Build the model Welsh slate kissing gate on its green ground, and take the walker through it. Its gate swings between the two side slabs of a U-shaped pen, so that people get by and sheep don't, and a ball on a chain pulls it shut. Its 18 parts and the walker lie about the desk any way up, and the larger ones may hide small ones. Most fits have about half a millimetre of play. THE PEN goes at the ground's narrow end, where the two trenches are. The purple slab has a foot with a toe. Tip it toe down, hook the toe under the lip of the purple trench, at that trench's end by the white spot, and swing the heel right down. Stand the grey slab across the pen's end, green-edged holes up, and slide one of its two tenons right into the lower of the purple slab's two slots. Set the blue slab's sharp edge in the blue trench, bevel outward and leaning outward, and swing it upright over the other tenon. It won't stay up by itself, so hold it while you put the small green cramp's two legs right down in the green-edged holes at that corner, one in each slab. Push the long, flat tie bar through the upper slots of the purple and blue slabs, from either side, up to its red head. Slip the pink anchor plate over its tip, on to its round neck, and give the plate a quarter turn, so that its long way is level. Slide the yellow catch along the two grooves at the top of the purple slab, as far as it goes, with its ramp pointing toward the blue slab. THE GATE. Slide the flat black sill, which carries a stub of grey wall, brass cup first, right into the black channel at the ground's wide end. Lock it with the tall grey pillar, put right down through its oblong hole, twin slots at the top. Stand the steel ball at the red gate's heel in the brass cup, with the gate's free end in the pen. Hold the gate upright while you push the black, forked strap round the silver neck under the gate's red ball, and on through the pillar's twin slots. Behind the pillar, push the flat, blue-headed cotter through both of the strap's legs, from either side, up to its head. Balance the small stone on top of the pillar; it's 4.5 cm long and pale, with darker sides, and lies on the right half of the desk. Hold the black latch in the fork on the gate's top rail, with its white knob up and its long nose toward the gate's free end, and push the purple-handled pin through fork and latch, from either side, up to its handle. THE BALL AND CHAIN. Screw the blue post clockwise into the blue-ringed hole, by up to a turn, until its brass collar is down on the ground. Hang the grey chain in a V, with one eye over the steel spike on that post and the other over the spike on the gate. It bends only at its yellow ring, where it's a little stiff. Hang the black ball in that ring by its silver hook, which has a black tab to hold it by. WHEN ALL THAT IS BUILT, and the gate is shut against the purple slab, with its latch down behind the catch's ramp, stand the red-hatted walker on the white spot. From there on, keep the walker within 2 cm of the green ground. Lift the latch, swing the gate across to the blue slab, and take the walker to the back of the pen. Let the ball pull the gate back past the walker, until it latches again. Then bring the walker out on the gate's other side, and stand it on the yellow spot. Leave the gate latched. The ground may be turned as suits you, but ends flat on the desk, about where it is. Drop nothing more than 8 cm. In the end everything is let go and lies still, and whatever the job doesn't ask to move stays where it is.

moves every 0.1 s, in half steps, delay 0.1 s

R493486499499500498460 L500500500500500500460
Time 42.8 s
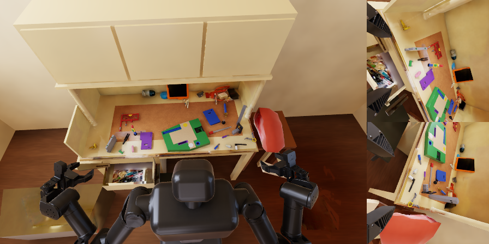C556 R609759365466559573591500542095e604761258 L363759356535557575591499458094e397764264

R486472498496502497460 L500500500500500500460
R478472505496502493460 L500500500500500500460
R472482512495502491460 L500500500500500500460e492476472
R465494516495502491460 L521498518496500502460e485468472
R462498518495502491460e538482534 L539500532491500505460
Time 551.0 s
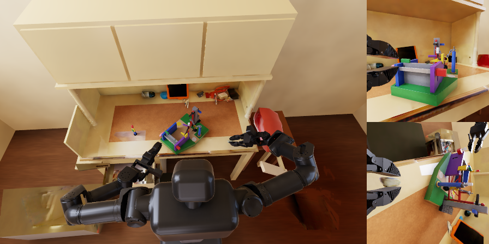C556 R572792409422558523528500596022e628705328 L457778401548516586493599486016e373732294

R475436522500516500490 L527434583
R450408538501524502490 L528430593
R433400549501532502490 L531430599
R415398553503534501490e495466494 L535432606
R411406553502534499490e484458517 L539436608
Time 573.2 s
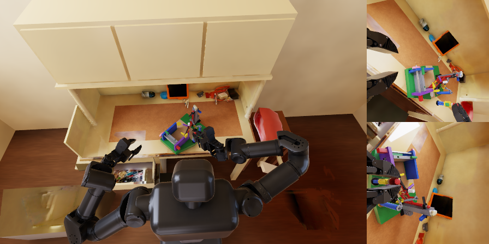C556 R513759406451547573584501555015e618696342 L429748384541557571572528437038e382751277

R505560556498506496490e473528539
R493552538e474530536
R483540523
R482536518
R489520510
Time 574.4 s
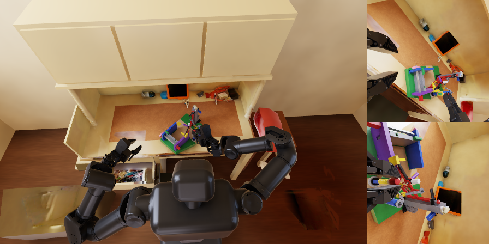C556 R512774419455549575585500552015e610702352 L429748384541557571572528437038e382751277

R504514498
R502508499
hold
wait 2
R499502498500500500514
R499502498500500500512
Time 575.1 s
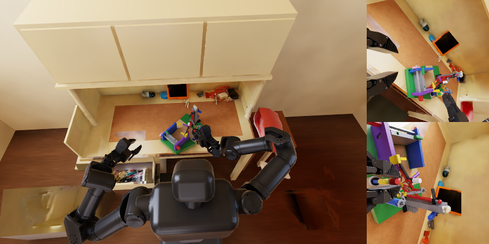C556 R512775419455548575586500552015e610703352 L429748384541557571572528437038e382751277

R500502500500500500510
hold
hold
hold
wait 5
L498478510502496490490
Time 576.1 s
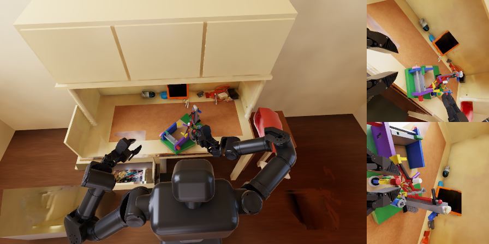C556 R512776419455548575586500552025e610703352 L429748384541557571572528437038e382751278

L495454521501492481490
L498452544504488473491
L507464557504488469500e499506550
L525482566500490466500e496500545
L528494571496488466500
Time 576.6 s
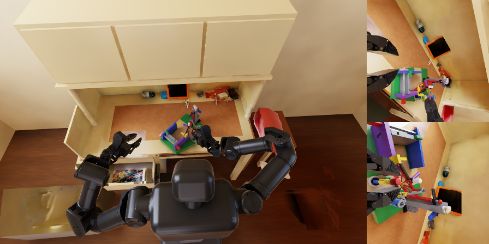C556 R512776419455548575586500552025e610703352 L431741392546548575581513443028e382753289

L552502574492492468500
L568504579491496469500e492480558
L592512576489500474500e486462564
L601524573483502480500
L618526562482506487500
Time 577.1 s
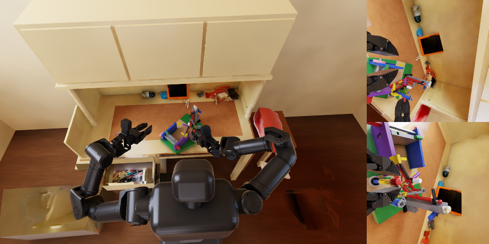C556 R512776419455548575586500552025e610703352 L447742410553541574584487447028e382750304

L621520559484506495500
L630520545486510503500
L629522536485512510500
L610520524489510513500
L591520518492508515500
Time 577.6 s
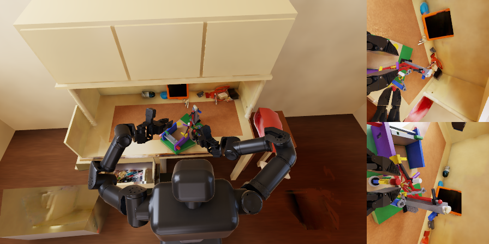C556 R512776419455548575586500552025e610703352 L477749422557551564581479445028e394749332

L569522516493506517500
L562524511494506519500
L551526512497504520500
L548528509497504520500
L540534511498504522500
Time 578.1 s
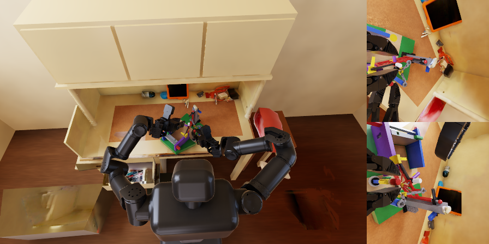C556 R512776419455548575586500552025e610703352 L493755425551563558581489442028e407745347

L536538513499502523500e535472536
L528544515501500520500e525478526
L522548516501500515500
L512532510500500509500
L505510502
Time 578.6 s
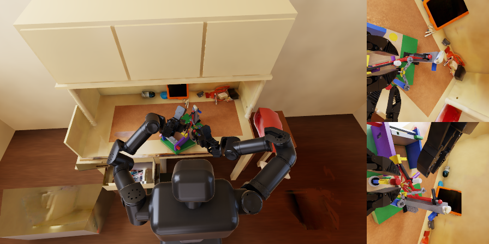C556 R512776419455548575586500552025e610703352 L500765428541571557581501441028e414742353

hold
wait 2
L505516509
L509532518501500497500
L512538514
L510532511
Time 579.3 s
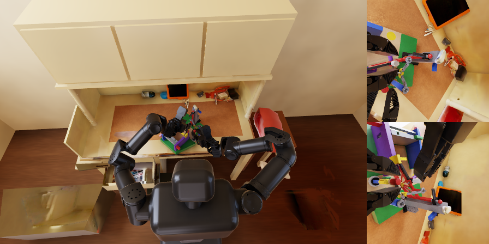C556 R512776419455548575586500552025e610703352 L501769430541570558581502441028e415743353

L509526509
L509524509
L505516506
L503508501
L501502502
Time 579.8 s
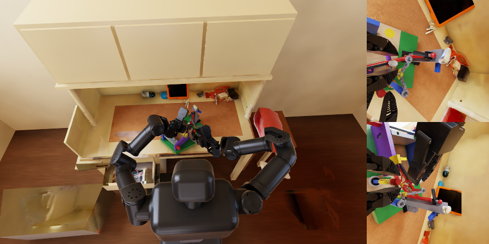C556 R512776419455548575586500552025e610703352 L503774432542570558581501441028e416745353

hold
hold
L502502499500500500472
L502502499500500500472
L502500499500500500479
L500500500500500500487
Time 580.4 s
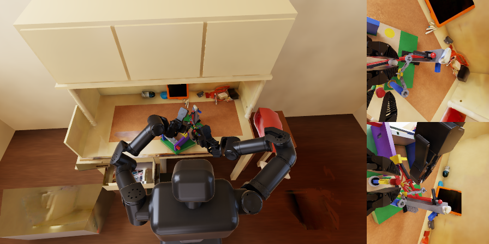C556 R512776419455548575586500552025e610703352 L503774432542570558581501441013e417745353

L500500500500500500487
L500500500500500500487
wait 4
L501502502493500504490
L499502503486500507490
L498500505484500508490
L499500507483500507490
L498502505483498507490
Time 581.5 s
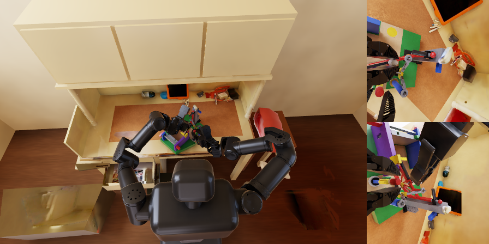C556 R512776419455548575586500552025e610703352 L503774432539576552581499441013e420742357

L498502505484498508490e517446525
L497500504491500505490e506458515
L495500503
L496500502
hold
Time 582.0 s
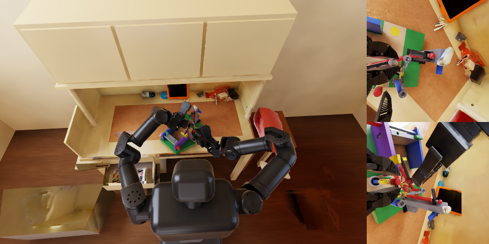C556 R512776419455548575586500552025e610703352 L504774433536582544581496441013e424734361

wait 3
L493500504498508501490
L489500508497518504490
L485498510497520504490
L485498510498520501490e479452504
L485498510500522500490e473450500
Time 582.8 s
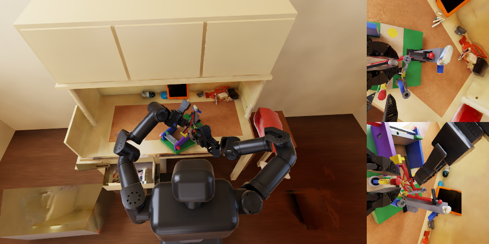C556 R512776419455548575586500552025e610703352 L502774434541583538573495432013e423729362

L483500511501522502490
L487500509501522502490
L488498511500522500490
L488500511502520499490
L486500512504520498490
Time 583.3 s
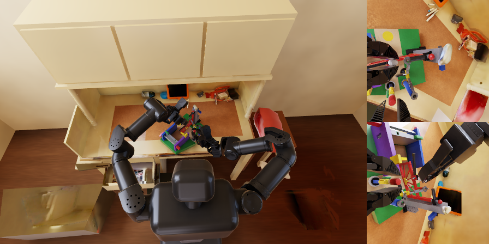C556 R512776419455548575586500552025e610703352 L499774436548583529559494420013e419720362

L487500509506520495490
L489500508508518494490
L488500506507518492490
L489502506507520492490
L489502508506520490490
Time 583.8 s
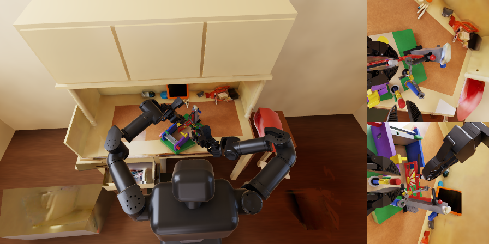C556 R512776419455548575586500552025e610703352 L496774439557579523542496409013e414718359

L489502510506518490490
L488502511504516491490
L489504508504518491490
L488504511504518491490
L489504513503516492490
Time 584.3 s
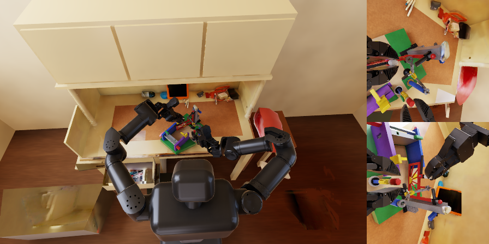C556 R512776419455548575586500552025e610703352 L493773441567572516525498403013e411720358

L490504512501514497490
L494504510500512500490
L495504507500506500490
L496502505
L497502504
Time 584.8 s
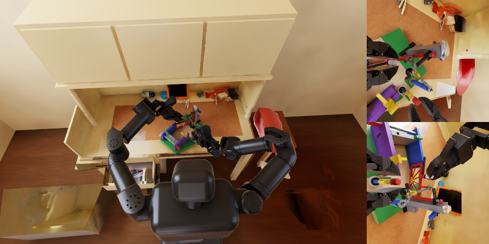C556 R512776419455548575586500552025e610703352 L492774443571570509515498401013e414721359

hold
hold
hold
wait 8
R500500500500500500475
R500500500500500500475
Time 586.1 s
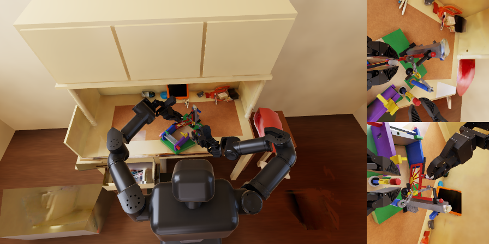C556 R512776419455548575586500552022e610703352 L492774443571570509515498401013e414721359

R500500500500500500483
R500500500500500500487
R500500500500500500487
R500500500500500500487
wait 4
R493498508
R486494516
R481496524
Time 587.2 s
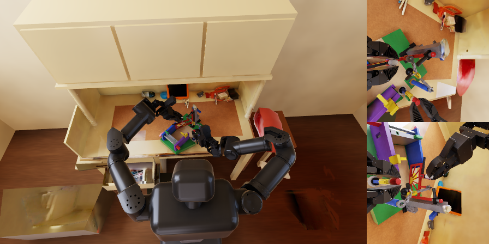C556 R511776420455548575586500552015e609703353 L492774443571570509515498401013e414721359

R477496525
R475498526
R475496526
R475498526
R474498525
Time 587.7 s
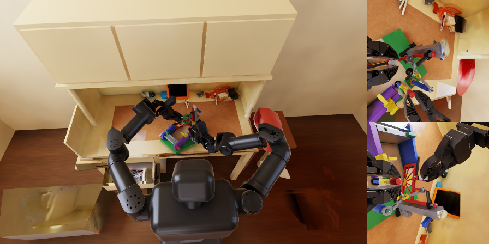C556 R506775426455548575586499552015e603703358 L492774443571570509515498401013e414721359

R470498516
R467496510
R465498507
R465498507
R466498504
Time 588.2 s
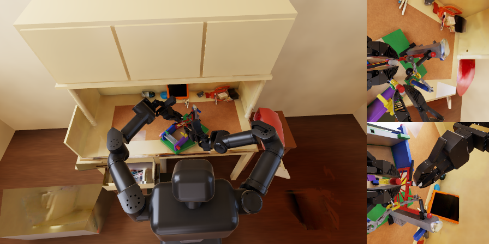C556 R498775429455548575585499552015e596703362 L492774443571570509515498401013e414721359

R466496504
R468496503500508500490
R470498502500518500490
R470498495499524503490e455528521
R474500493499526503490e454532520
